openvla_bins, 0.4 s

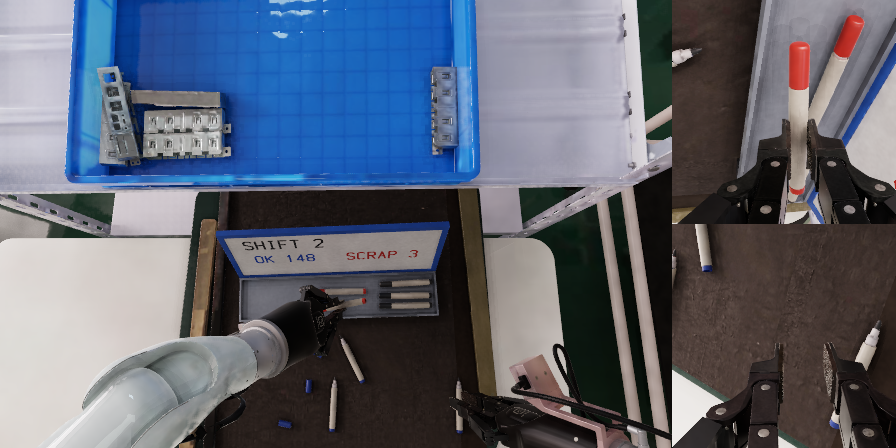R 210 295 698, -50 5 86, 85 -16 50, 23. L 6 148 750, 41 -3 91, -23 -97 7, 9. Camera 871, -5 -22 -97

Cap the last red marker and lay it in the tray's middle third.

133 133 138 97 168 137 63 126 130 140 126 92 161 0
